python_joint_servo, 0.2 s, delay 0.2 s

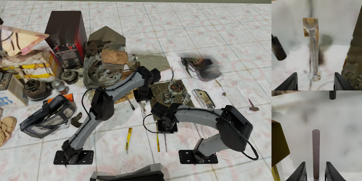R joints 51 84 43 -50 0 51, 136 -164 14, 0 -1 -100, 0 -100 1, 23. L joints -50 142 139 -87 2 -62, 300 -39 74, -4 -2 -100, 22 -98 1, 42. Camera -177 18 881, 57 -2 -82, -1 -100 1
right.servo_j([0.885, 1.461, 0.749, -0.866, 0.003, 0.890])
right.gripper.move(0.023)
left.servo_j([-0.873, 2.486, 2.424, -1.518, 0.042, -1.090])
left.gripper.move(0.042)

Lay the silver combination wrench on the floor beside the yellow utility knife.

right.servo_j([0.722, 1.337, 0.874, -1.090, -0.009, 0.782])
right.gripper.move(0.024)
left.servo_j([-0.867, 2.538, 2.290, -1.380, 0.090, -1.073])
left.gripper.move(0.044)
